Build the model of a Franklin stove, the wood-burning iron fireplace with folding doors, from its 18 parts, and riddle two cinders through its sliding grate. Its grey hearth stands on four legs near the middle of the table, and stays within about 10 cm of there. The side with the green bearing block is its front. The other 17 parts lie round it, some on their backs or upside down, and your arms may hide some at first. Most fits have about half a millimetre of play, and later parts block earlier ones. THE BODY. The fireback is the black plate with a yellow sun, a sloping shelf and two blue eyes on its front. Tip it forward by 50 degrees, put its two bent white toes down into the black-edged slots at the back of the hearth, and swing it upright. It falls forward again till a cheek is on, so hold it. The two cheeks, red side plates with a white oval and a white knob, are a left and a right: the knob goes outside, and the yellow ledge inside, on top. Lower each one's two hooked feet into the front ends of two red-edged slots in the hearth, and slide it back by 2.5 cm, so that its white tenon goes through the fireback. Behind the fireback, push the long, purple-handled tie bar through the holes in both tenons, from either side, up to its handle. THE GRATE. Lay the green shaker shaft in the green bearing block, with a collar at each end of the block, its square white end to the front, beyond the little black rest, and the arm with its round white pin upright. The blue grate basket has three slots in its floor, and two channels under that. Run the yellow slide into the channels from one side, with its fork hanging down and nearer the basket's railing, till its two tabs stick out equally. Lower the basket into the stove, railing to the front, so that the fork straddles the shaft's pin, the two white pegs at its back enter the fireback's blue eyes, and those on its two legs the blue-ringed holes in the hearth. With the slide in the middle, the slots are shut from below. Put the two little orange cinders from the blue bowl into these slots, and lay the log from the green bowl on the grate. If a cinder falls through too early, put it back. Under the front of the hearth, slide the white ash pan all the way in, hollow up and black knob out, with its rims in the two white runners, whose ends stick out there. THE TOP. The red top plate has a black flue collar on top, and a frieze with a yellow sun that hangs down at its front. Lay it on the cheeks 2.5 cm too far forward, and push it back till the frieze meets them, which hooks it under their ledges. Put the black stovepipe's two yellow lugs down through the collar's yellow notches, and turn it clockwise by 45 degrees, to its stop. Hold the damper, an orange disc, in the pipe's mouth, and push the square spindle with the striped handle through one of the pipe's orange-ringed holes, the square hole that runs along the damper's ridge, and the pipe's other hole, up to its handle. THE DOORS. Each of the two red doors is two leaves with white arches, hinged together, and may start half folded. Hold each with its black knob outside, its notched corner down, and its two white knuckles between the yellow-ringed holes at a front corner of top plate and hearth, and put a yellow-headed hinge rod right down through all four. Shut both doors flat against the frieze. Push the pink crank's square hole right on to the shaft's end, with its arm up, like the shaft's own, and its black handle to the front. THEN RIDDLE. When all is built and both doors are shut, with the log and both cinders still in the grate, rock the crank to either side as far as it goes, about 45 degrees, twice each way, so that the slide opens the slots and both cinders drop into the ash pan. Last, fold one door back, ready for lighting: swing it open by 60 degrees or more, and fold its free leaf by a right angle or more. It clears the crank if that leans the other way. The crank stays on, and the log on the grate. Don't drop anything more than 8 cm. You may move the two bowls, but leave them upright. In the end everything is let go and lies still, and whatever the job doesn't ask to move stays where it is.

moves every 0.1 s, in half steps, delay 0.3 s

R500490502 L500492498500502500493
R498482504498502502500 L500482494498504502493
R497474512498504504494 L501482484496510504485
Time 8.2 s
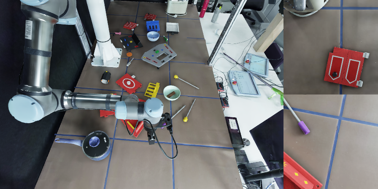C555 R510709329499600501511501401088 L530702739495600501492500400088

R496468518496508504494 L502482472494516504485
R492472529495510506490 L503492462493520507482
R489476535495512506490 L502500456493522507483
R487482541495512506494 L502508452493524507489
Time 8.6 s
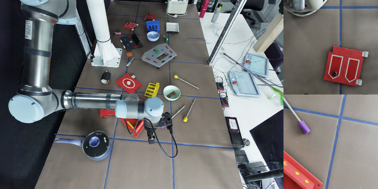C555 R510708330498600501510501401088 L529701739494600500490500401082

R488486545495512508500 L500512452493524507491
R488492547497512506495 L500516452493522507490
R486496547497510506500 L498518452493522507492
R486498547496510504500 L498518452493522507492
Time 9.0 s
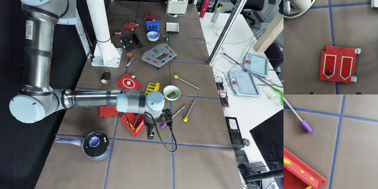C555 R509705333495600499505499400078 L529701734491600498482496402065

R486500547496510504500 L496520452493522507492
R486500547496510504500 L496520452493522507500
R486500547496508504500 L496520454493520507500
R486502547498508502500 L496520454492520505494
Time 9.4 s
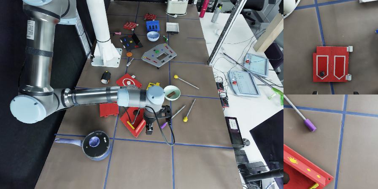C555 R507704338493600498501498400075 L529702730489599496474493404059

R486502547498508502500 L494520454492520505494
R486504547498508502500 L494520452492520505494
R486504549498506500500 L494520452492520505490
R486504549498506500500 L494520452493518507500
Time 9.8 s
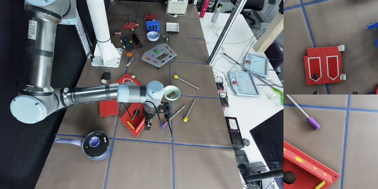C555 R506704345491600497497497400074 L528705724485599494465489407056

R488504549498506500500 L494520452493518507500
R488504547498506500494 L492520452495518506495
R488504547496506500494 L490520455495518506500
R486506547496506498494 L490520455494518504500
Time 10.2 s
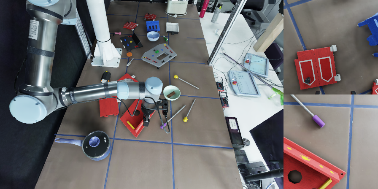C555 R504705350490599496494496400074 L528708718482598492458485410049

R486506547496506498490 L490518453492518505500
R486506549496506498500 L490518453492518505500
R486506547498506498500 L490518453492516505500
R486506547496506498500 L490518453493516507494
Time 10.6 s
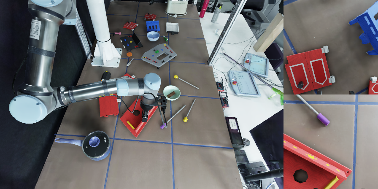C555 R502705356490599495492494400069 L526710713479597491452482414046

R486506547496506496500 L490518453495516506494
R486506547496506496500 L490518451495516506494
R486506547496506496500 L488518453495516506490
R486506547496506496500 L488516453493516507500
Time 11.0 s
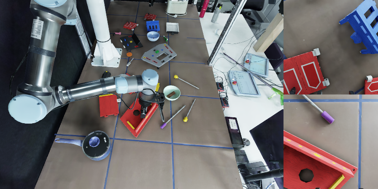C555 R501706362491599494489493401064 L525712708476597490447478418045

R486508547496506496500 L486516453493514507500
R486508547496506496500 L486516453493514507500
R486508547496504496500 L486516453495514506500
R486508547496506496500 L486516453495514506500
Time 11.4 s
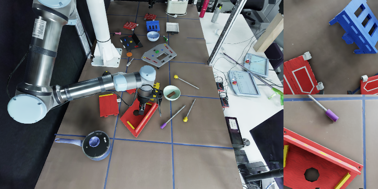C555 R499707367492599492486491401064 L524715702473596489443475422038

R486508547494506497500 L486516453495514506500
R486508547494506495500 L486514451495514508500
R486508547494506495500 L486514451493514509500
R486508545494506495500 L486514451493512509500
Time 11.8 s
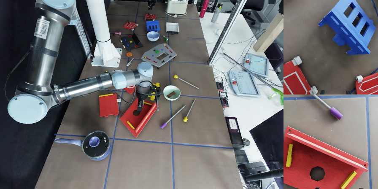C555 R497708373493599491484490402064 L522717697470595488439471426035

R486508545494506495500 L486514451493512509500
R486508545494506495500 L486514453495512508500
R486508545492506495500 L486514453495512508500
R486508545492506495495 L486514455495512508491
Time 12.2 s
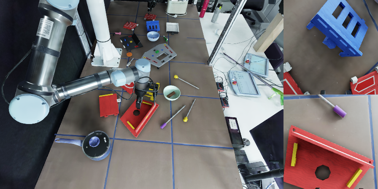C555 R496709378495599489481488402064 L521718692466593488436468430035

R486508545491508493495 L486514453495512508491
R484510545491508493495 L486514453495510508491
R484510547491508493490 L486512453495510508490
R484510547491508493500 L486512453495510508500
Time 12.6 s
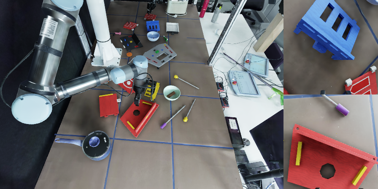C555 R494710384497599485478485404064 L519720686462592487434463434035

R484510547491508493500 L486512453495510508500
R484510545491508493500 L486512453495510508500
R486510543491508493504 L486512453495510508500
R486510543489508491500 L486512453495510508500
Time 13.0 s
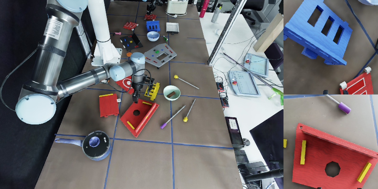C555 R492712389499598482475482405057 L517721681458590487433460438026

R486510543489508491500 L486510453495508508500
R486510545489508489500 L486510453495508508500
R486510547489508489500 L486510453495508508500
R486510547489508489500 L486510451495508508500
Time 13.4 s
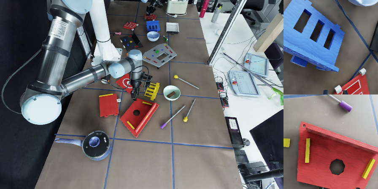C555 R490713394501597478471479407056 L516723675455588487432456442026

R486510547489508489500 L488510451495508508500
R486512547489508489500 L488510451495508508500
R486510545489508491500 L488508453495508508500
R486512545489508489494 L488508453495508508500
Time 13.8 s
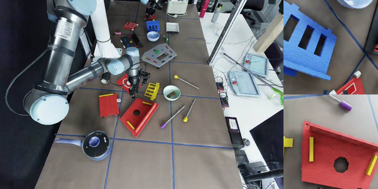C555 R489714399504596473467476409059 L514724670452587486431453445026

R486512545489508489494 L488508453495506508500
R486512545491508489494 L488508451495506508500
R486512545491508489490 L488508451495506508500
R486512547491508487500 L488508451495506508500
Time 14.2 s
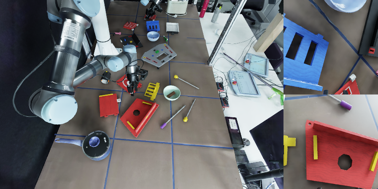C555 R487716405508594468462473411059 L513725664448584486431449448026

R486510545489508487500 L488508451495506508500
R486510547489508487500 L488506451495506508500
R486512545489508487500 L488506451495506506500
R486512547491506487500 L488506451497506506500
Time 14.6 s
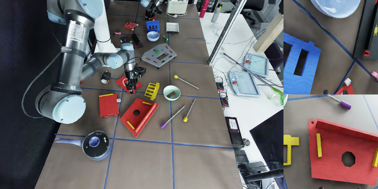C555 R485718410511593464458471414052 L511726658445582486432446451026

R486512547491506487500 L488506451497506506500
R486512547491506487500 L488506451497506506500
R486512545491506487500 L488506453495506506500
R486512545491506485500 L488508453495506506500
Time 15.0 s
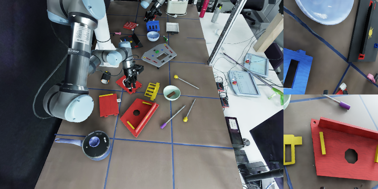C555 R483719416515590459454470417049 L510726652442580485432443454026

R486512545493506485500 L488508451495506506500
R486512545493506485500 L488508451494506504500
R486512545493506485500 L488508451494506504500
R486514545493506487500 L488506451494506504500
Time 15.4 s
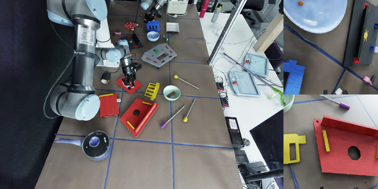C555 R482721421519587455450469419049 L508727647440578485433440457026

R486514545493506487500 L488506451494506504500
R486514545493506487500 L488506451494506504500
R486514543493504487500 L486506451495506506500
R484514544495504486500 L486508453494506504500
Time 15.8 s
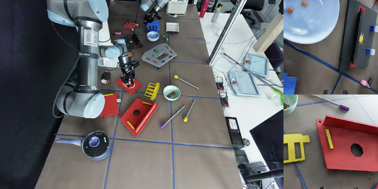C555 R480722427523585452446470421049 L507728641438577485433438460026

R484514544495504486500 L484508453494504504500
R484514544497504486500 L484508453494504504500
R484514544497504486500 L482510451494504504500
R484514544497502486500 L482510451494506504500
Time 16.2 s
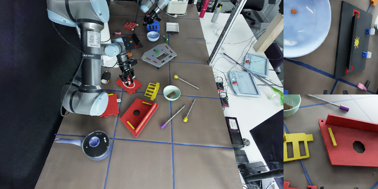C555 R478724432527582449443471423049 L506729635436575485433436463026

R484514544497502486500 L482510451494506504500
R484514545497502484500 L482510451494506504500
R484514544497502486500 L482508453494506504500
R484514544499502486500 L482510455496506504500
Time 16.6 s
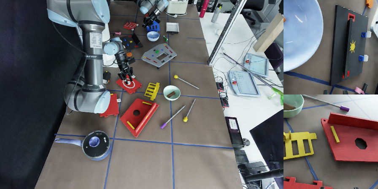C555 R476725437530580448440474425049 L504730630434574484434434465026

R484514544499502486500 L480512455496506504500
R482514544501502486500 L478514456496506504500
R482514544501502486500 L476514458494506504500
R482514544501502488500 L475516460494504502500
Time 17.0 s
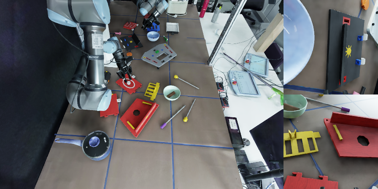C555 R474727442535577447438477425049 L502731624433572485434432468026

R482514544503502488500 L473518464496504502500
R482514544503502488500 L473520470
R479514542503502488500 L476520478
R479514542505500488500 L481514486
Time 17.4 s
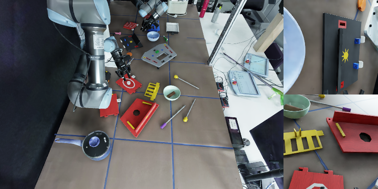C555 R472729448538575447436480426049 L499733620431571485435430471026

R477514542505500490500 L487510491
R479516540505500490500 L492506497
R479514540505500490500 L496504498
R481514536505500492500 L498504500
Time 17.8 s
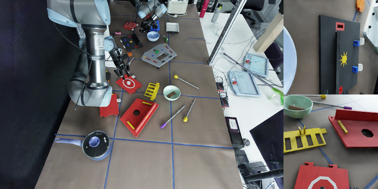C555 R470730453542574448434485426049 L496734617431570485435430472026

R483512534505500492500
R484512529505500492500
R486510527505500494500
R486510523503500494500
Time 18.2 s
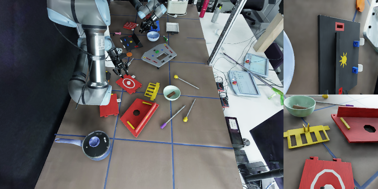C555 R467732458545574449434489426049 L496735616431570485435430472026

R488510521503500494500
R490508519503500494500
R491508517504500496500
R493506515
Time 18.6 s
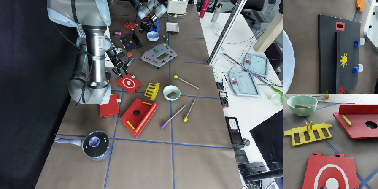C555 R466733461547573451433493426049 L495735616431570485435430472026

R493506513502500496500
R493508513
R495508510504500496500
R495508508
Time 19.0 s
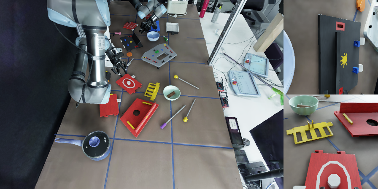C555 R465734463548573452433495426049 L495735616431570485435430472026

R495508508
R497506508
R497506506
R497506506502500498500
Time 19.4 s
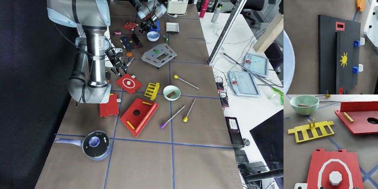C555 R464735464550573453433497426049 L495735616431570485435430472026

R497506506
R497506506
R498506504
R500506502
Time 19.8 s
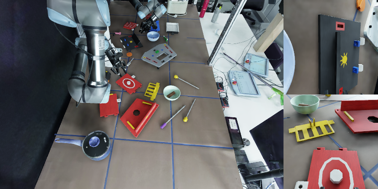C555 R463736465550573453433498426049 L495735616431570485435430472026

R500506502502500500500
R502508500
R502508500
R504508498
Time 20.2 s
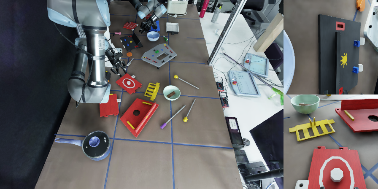C555 R463736466550573453433499426049 L495735616431570485435430472026

R504508498
R504506498
R502504498
hold
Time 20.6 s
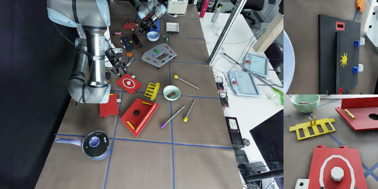C555 R463737466550573454433499426049 L495735616431570485435430472026

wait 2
R507508493500500498500 L492506497
R513516487 L481514494
R519522482 L473522492
R519524482 L471524492
R520526480 L467528493498502500500
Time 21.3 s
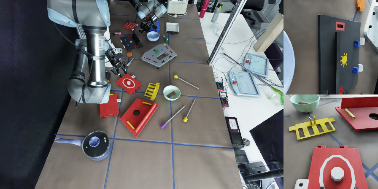C555 R464738465550573454433499426049 L495735616431570485435430472026

R522528480 L467530493
R522530478 L465534493
R524532478 L463536493
R524534476 L461536491
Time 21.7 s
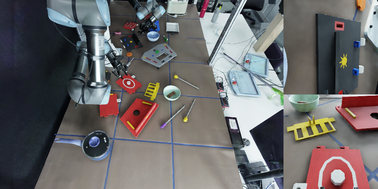C555 R466741463551573454433500426049 L492738615431570485434430473026

R522532478 L463534493
R522530480 L465532493
R520528480 L467532495
R519526482 L472528496
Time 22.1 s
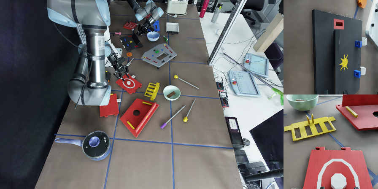C555 R469745461551573454433500426049 L488741614431570484434429474026

R515522485 L476526496
R511516489 L482520497
R505510494 L488514499
R504506498502502500460 L492510501502500502475
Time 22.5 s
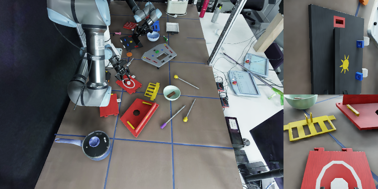C555 R471748458551573454433500426049 L485745613431570484434429474026

R502504500502502500460 L494506502502500502475
R500502500502502500460 L496506502502500502475
L496504500
R498500500500500500463 L498504500500500500488
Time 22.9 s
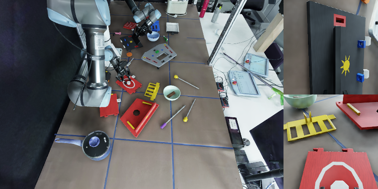C555 R473750457551573454433500426049 L483746613431570484434429474026

R498500500500500500470 L499500506502500498492
R498500500500500500470 L499500506500500498492
R498500500500500500470 L499500506500500498492
L499500506
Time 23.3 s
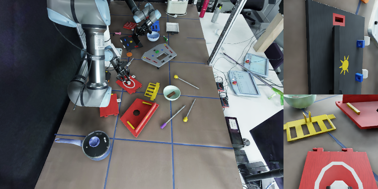C555 R473750457551573454433501426030 L483746613430570484435429473008

L498500504
hold
hold
hold
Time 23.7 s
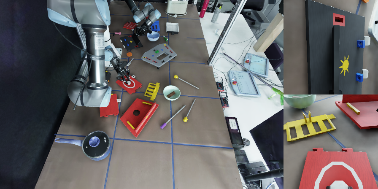C555 R473750457551573454433501426030 L483746613430570484435429473008

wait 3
R498492500 L500492500
R498484500 L500484498
R498472500 L500472498
R498460502 L500462498
R498454502 L502454498
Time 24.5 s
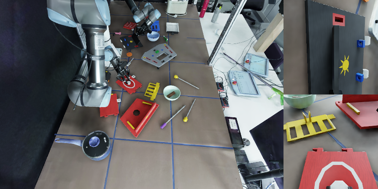C555 R473750457551573454433501426030 L482746613431570484434429473008

R498450502 L502450498
R498450502 L502448498
R498448502 L504448498
R498450502 L504448498
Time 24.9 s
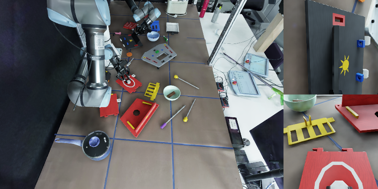C555 R473746457551573454432501426030 L482742614431570485434429473008

R498456502 L504454498
R498462502 L502460498
R498474502 L502472498
R498482502 L502482498
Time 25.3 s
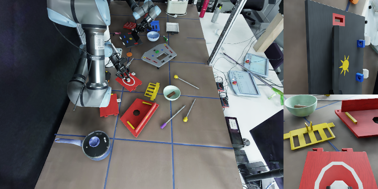C555 R473740457551573454432501426030 L482736613431570485434429473008

R500488502 L502488498
R500492502 L504492500
R500496502 L504494500
R500496502 L504496498
